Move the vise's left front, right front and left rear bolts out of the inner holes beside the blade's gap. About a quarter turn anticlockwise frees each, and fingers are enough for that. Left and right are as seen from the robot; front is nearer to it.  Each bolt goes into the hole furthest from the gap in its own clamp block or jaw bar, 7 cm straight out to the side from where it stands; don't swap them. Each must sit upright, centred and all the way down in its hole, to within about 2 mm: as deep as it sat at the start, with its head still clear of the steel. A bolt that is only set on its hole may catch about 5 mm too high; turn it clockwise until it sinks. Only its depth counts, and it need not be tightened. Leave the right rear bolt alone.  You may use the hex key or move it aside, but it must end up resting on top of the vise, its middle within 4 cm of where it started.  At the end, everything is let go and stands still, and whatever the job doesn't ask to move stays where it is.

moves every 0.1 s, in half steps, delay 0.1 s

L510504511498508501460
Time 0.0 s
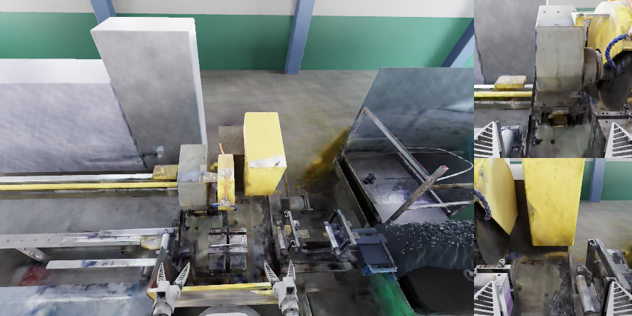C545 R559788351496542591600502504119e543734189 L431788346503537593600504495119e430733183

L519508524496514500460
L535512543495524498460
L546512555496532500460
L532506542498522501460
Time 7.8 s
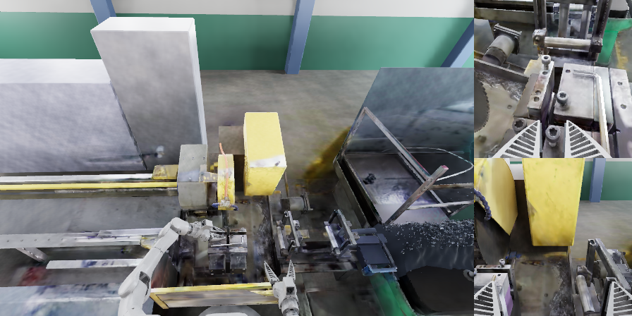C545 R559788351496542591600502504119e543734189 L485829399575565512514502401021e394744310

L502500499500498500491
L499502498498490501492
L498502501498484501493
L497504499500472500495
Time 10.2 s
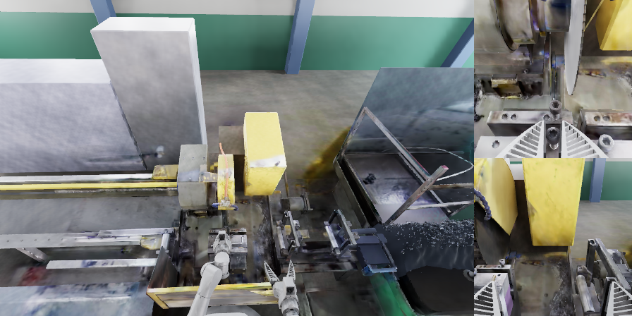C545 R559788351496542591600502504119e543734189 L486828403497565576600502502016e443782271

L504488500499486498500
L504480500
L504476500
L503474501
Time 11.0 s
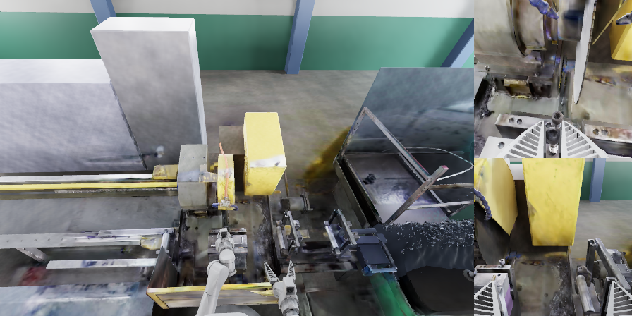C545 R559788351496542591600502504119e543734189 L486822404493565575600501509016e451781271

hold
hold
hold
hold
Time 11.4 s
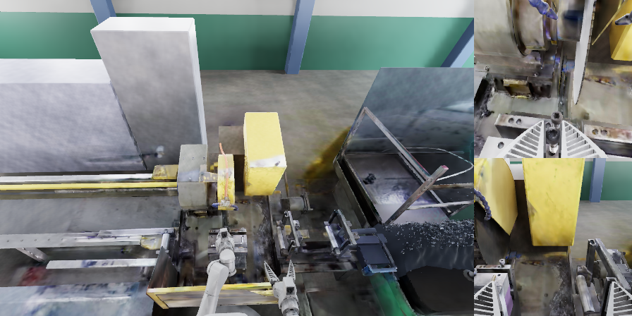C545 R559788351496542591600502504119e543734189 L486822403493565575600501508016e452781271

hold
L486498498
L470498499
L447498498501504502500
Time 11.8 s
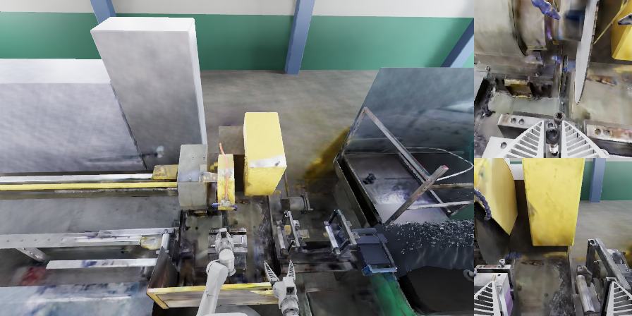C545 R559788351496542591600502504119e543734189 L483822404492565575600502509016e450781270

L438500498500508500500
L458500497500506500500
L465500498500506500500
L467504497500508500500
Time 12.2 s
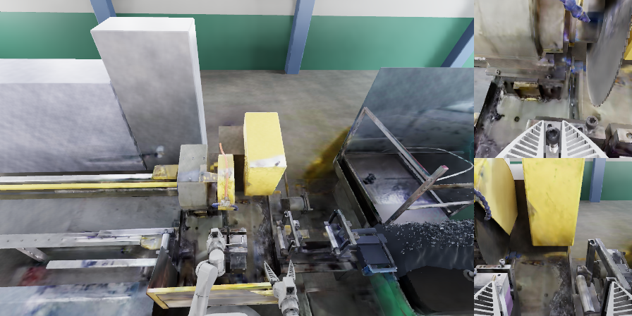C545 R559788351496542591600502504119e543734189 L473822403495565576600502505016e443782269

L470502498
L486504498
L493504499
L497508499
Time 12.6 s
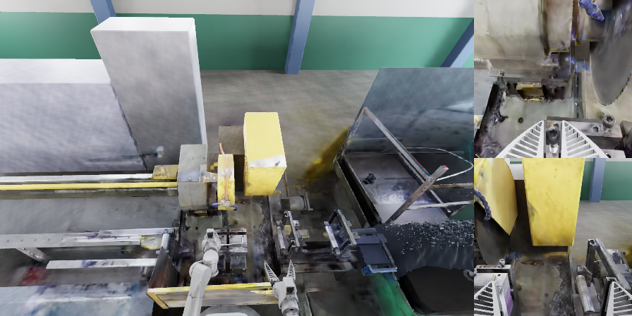C545 R559788351496542591600502504119e543734189 L468822403496565576600503503016e438783268

L502512499e479500497
L504516500e479500497
L501518502
L503512501
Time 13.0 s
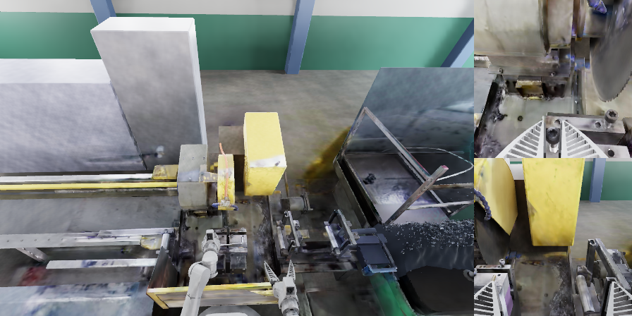C545 R559788351496542591600502504119e543734189 L468825403497565576600503502016e436783267

L502512499501502497500
L503512501501504497500
L503512501500504500500
L503510501
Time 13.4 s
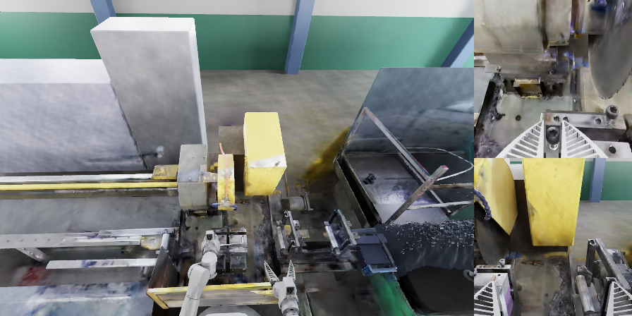C545 R559788351496542591600502504119e543734189 L468827402498565576600502501016e433783267

L503508501500514500500
L503508501500524500500
L504506498500532500500
L504506498500536500500
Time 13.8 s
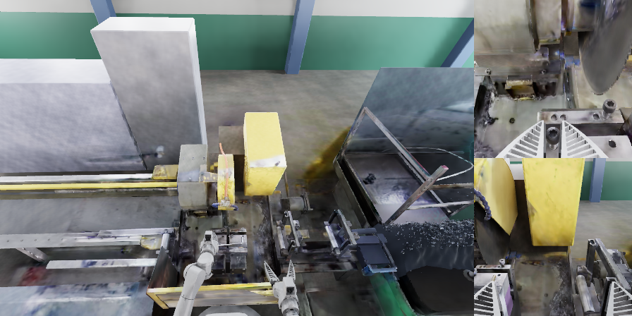C545 R559788351496542591600502504119e543734189 L469828402509565576599502487016e423781267

L503506496500538500500
L501506497498538501500
L501504497498536501500e403452525
L501502497498532501500e413448526
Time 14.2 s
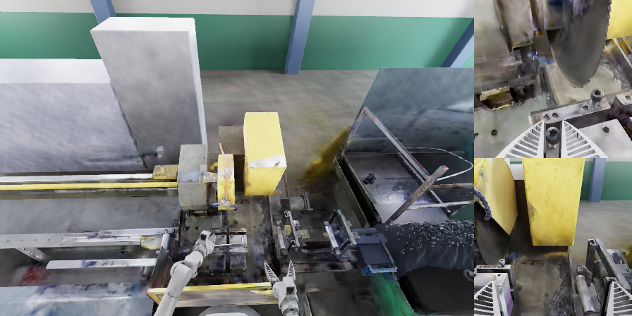C545 R559788351496542591600502504119e543734189 L469829401528565571593501462016e406775270

L499502498501522502514
L498502501501512502511
L498500501500504500507
L501498502
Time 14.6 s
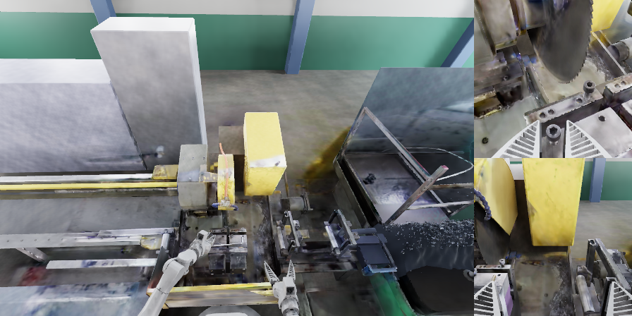C545 R559788351496542591600502504119e543734189 L468830401534565568588503453025e397770272

L505498502
L505498502
L505498502
L504498500
L504498500
L503498501
L503498501
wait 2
L503486501500506500500
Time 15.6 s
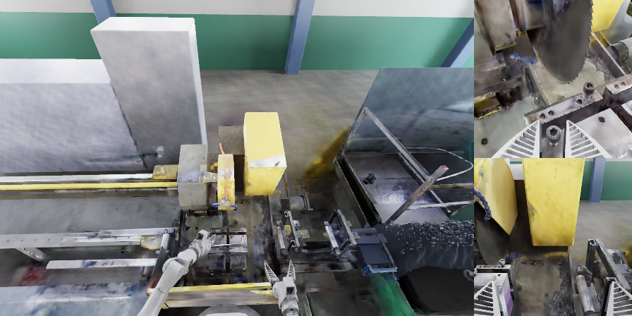C545 R559788351496542591600502504119e543734189 L469829401534565568588502453025e396769273

L502474499500512500500
L498460501501520502500
L498456501501526502500
L505466509501532502500
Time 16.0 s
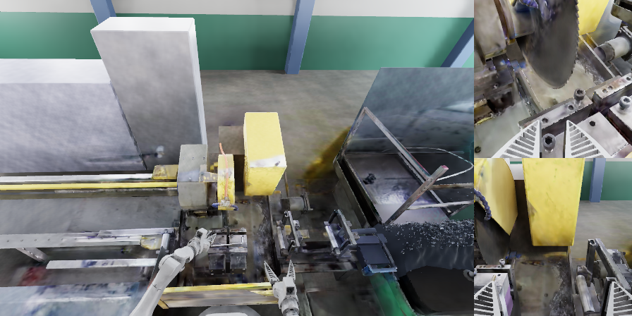C545 R559788351496542591600502504119e543734189 L470823400544565562581501441025e391763277

L513478516501534502500
L518488527502534504500
L523490537504534503500
L528488542504534503500
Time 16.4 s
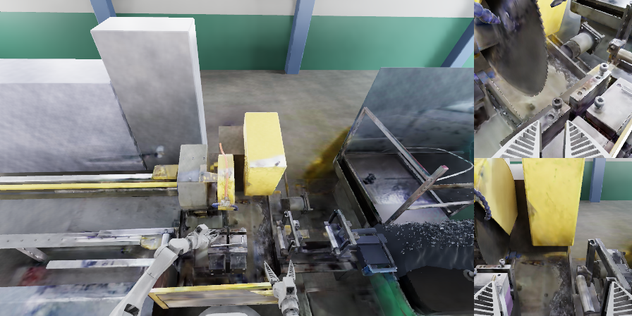C545 R559788351496542591600502504119e543734189 L477822400559566547563499422025e386753288

L530486545505532502500
L529482544505532502500
L532484540505534502500
L526490534504534500500
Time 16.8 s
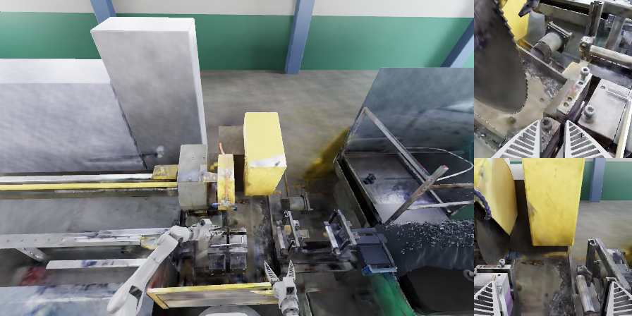C545 R559788351496542591600502504119e543734189 L483822405568566532542500409025e389746302

L520498530504534500500
L509508522504530500500
L505508518504522500500
L503510510503518501500
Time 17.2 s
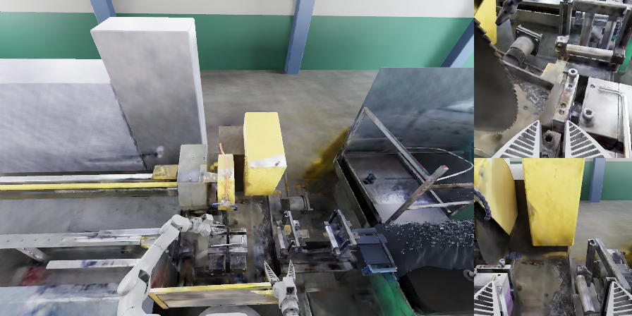C545 R559788351496542591600502504119e543734189 L485825407574565518523501403025e395741313

L503506505501510502500
L501504506
L501510502501504502500
L500516500
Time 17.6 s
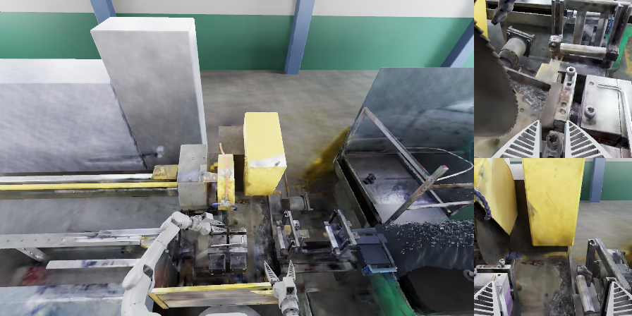C545 R559788351496542591600502504119e543734189 L485826408575565514518501402025e398740317

L501512502503504501500
L502510499
L502510499
L500512500e506494508
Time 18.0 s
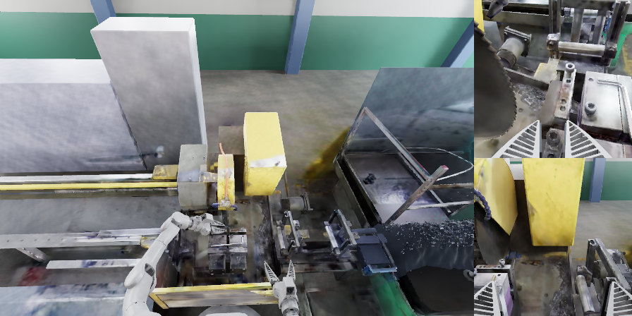C545 R559788351496542591600502504119e543734189 L485827408575565514516502401025e399740318

L500510500e505492509
L498498505
L497498504
hold
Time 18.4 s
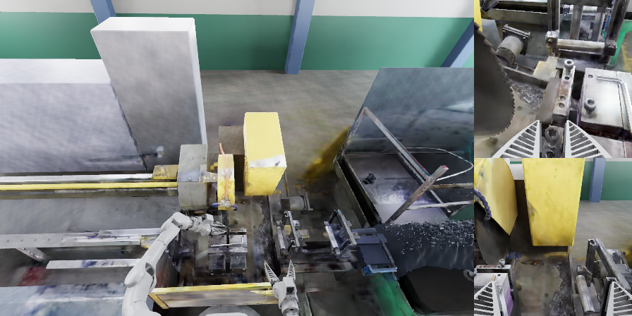C545 R559788351496542591600502504119e543734189 L485829408575565514516502401025e399739318

hold
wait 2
L503498501500500500495
L503498501500500500495
L500500500500500500491
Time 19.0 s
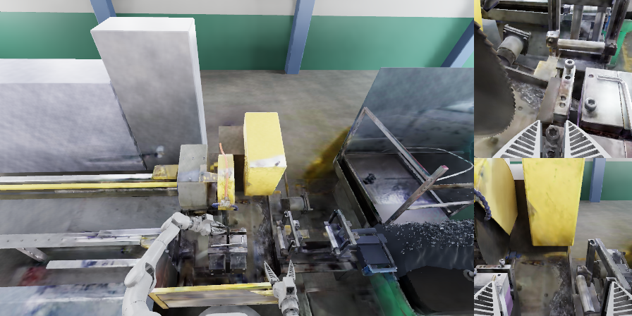C545 R559788351496542591600502504119e543734189 L485829408575565514516502401020e399739318

L500500500499498498491
L500500500499490498492
L500500500500484500493
L498502501498472501495
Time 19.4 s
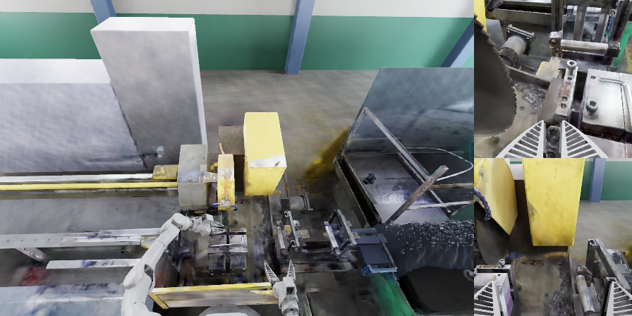C545 R559788351496542591600502504119e543734189 L485829408574565518521502402016e397741315

L497502499498462501495
L496502497500460500506
L498502496500460500500
L498502496500460500500
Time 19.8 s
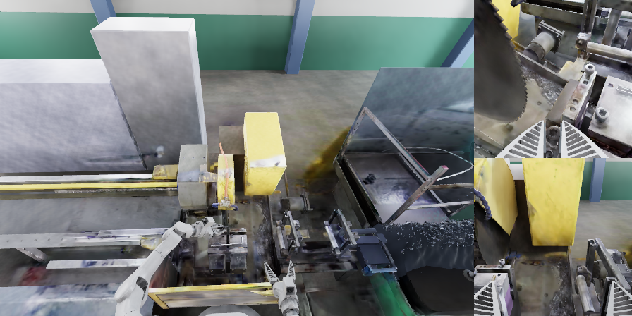C545 R559788351496542591600502504119e543734189 L486828409566565537547502412016e392747305

L498502496500460500500
L499502498500460500500
L501502497500460500500
L501502497500460500500
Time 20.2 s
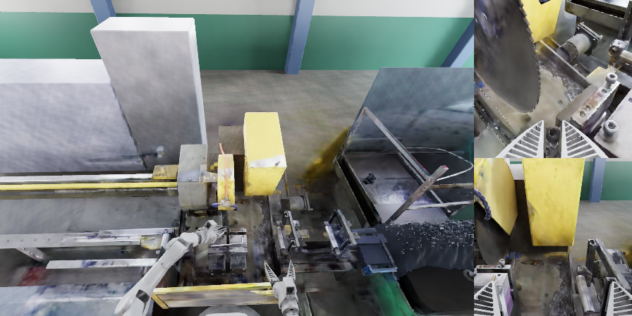C545 R559788351496542591600502504119e543734189 L486828410553565554570502429016e394757295

L501502497500460500500
L502502499500460500500
L502502499500460500500
L501500497500460500500
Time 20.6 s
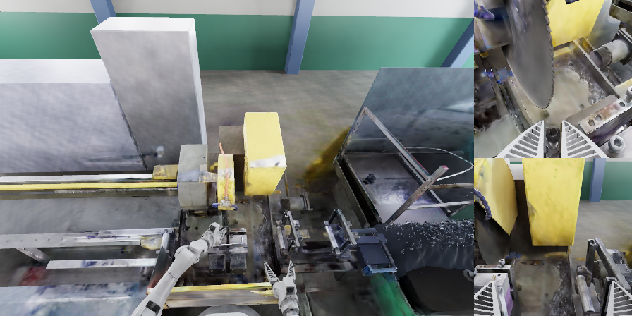C545 R559788351496542591600502504119e543734189 L486828411536565567587502451016e406769288

L501500497500460500500
L501500497499460498500
L502500499499458498500
L502500499499458498500
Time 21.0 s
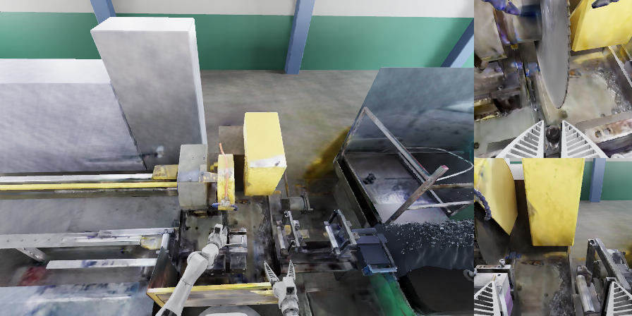C545 R559788351496542591600502504119e543734189 L486828412515565574598502478016e424777284

L502498499500458500500
L502496499500462500500
L502496499499466498500
L502492499499476498500e573498490
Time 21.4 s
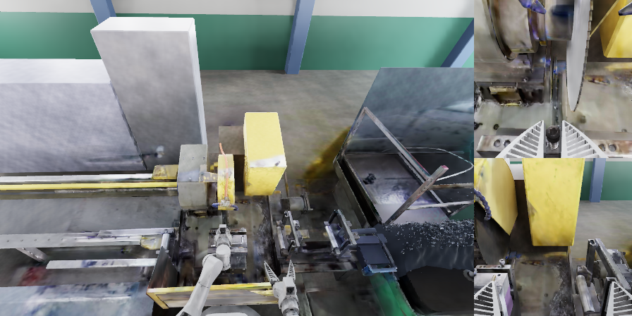C545 R559788351496542591600502504119e543734189 L486827413495565576600502505016e441780281

L504488498500486500500e557496489
L504482498
L504480498
L502478499
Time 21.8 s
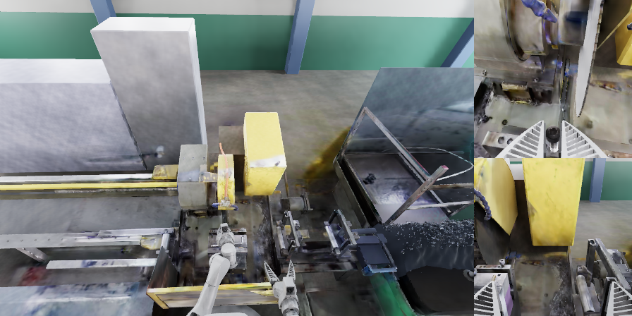C545 R559788351496542591600502504119e543734189 L486824413490565575599502511016e449779281

L502478499
L500486500
L500494500e513498495
Le511500495
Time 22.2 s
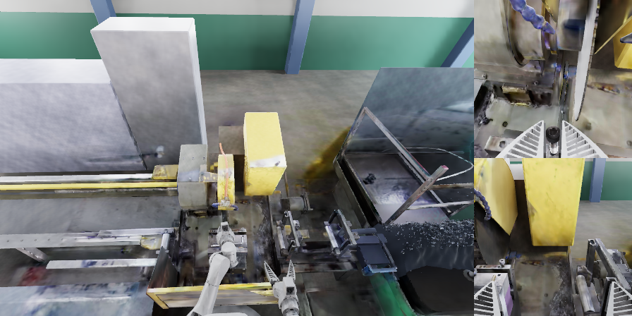C545 R559788351496542591600502504119e543734189 L486821413491565576599502511016e451779281

hold
L499504498
L497502499
L497502499
L496502497
L498502496
L499502498
L497504499
L497502499
hold
L497502499
L497504499
L497502499
hold
L497502499
L497502499
L497502499
hold
